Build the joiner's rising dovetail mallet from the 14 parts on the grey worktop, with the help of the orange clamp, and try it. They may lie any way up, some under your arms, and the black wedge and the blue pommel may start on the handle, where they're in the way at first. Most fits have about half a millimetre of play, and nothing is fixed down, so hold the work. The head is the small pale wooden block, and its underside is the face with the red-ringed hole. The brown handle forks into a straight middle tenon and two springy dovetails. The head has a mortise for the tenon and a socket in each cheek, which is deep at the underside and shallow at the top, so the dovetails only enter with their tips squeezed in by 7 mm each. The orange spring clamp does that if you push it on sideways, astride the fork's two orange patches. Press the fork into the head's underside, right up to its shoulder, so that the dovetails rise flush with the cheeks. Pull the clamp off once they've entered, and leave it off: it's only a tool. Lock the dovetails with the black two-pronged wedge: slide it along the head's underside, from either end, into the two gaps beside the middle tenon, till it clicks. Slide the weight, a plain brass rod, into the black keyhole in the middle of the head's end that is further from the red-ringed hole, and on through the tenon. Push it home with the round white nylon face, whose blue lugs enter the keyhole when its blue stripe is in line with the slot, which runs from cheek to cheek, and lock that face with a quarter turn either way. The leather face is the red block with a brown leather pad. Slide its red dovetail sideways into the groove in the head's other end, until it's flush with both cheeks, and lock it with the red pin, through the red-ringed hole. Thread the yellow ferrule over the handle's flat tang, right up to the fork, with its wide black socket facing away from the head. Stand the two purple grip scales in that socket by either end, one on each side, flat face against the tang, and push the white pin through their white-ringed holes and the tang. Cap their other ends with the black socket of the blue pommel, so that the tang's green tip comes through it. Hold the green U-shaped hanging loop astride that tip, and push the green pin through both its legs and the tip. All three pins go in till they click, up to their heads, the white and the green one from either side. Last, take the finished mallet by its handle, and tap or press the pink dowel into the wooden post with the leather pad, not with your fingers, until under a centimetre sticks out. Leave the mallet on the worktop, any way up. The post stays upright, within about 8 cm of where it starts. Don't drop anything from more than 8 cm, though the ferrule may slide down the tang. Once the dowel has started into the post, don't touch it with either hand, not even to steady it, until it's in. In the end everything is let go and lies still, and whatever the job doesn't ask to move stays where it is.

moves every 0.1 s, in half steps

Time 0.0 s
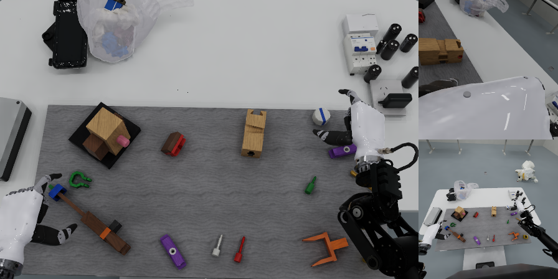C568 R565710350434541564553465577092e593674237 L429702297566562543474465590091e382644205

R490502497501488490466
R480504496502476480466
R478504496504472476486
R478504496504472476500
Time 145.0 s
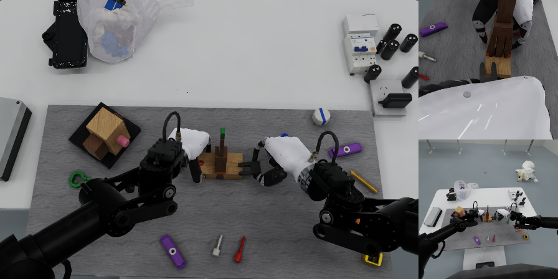C568 R524720321424565498497500600026e593638264 L496727325547585478519515597052e431660266

R494508527500514500490
R490504517502508500490
R483504508
R482502506
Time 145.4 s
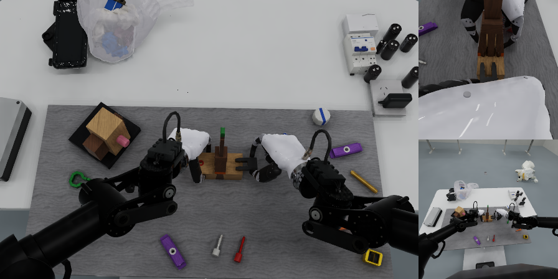C568 R523722324424565502502500600026e590640266 L496727325547585478519515597052e431660266

R484502505
R484502505
R484502505
R490502503
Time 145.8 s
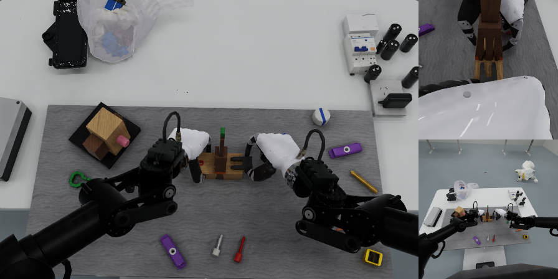C568 R520723325424565502502499600026e588641267 L496727325547585478519515597052e431660266

R494500501
hold
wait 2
R490500499500504502490
R484500498500508502490
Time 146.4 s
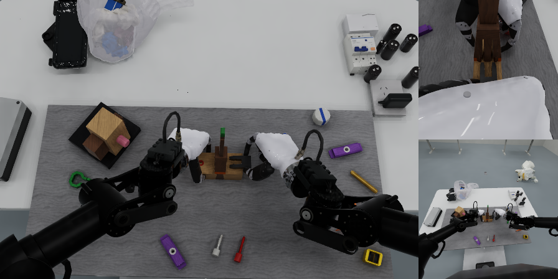C568 R519723325424565505505498600026e587642267 L496727325547585478519515597052e431660266

R482500496498506502490
R480500496
R480500496
R482500498
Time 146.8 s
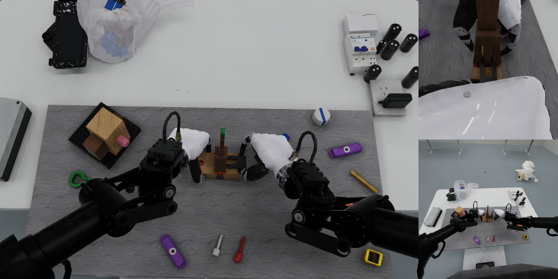C568 R517723325424565506506499600026e585642268 L496727325547585478519515597052e431660266

R488500497
R494500497
R494500497
R494500497
R494500497
R494500497
R494500497
R494500497
R496500496
R496500496
R496500498
R496500498
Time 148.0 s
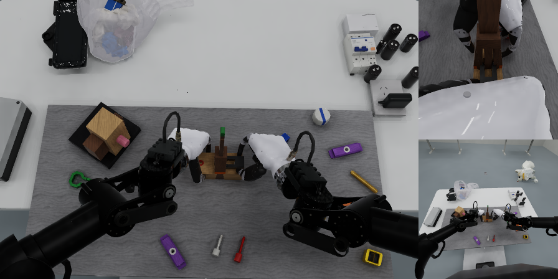C568 R516723325424564505506499600026e585643268 L496727325547585478519515597052e431660266

hold
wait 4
R492500501
R484500501500498500490
R480500502
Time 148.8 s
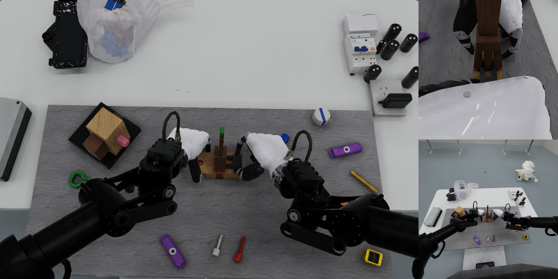C568 R514723325424564505506499600026e584643268 L496727325547586478518515597052e431660266

R478500500500496502490
R500500500500500500490 L500500500
R500500500500500500490 L500500500
R504500502
